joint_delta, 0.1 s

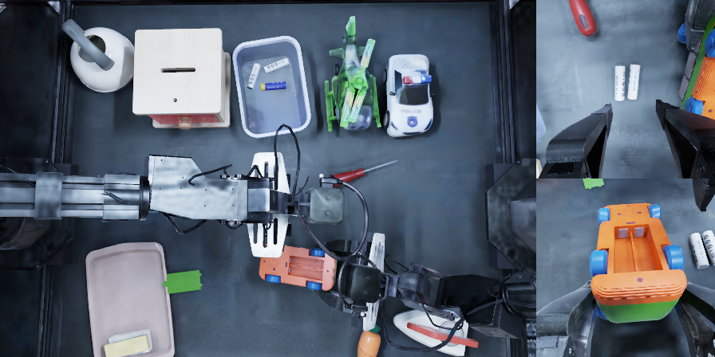R joints 28 12 53 52 -40 -23, -92 -71 46, 13 82 -55, 99 -15 0, 60. L joints 3 20 7 1 46 1, 12 -10 81, 0 -27 -96, -100 1 0, 44. Camera -11 -10 749, 11 4 -99, 1 -100 -4

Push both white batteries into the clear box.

R500500500500500500459 L511524509479467569501
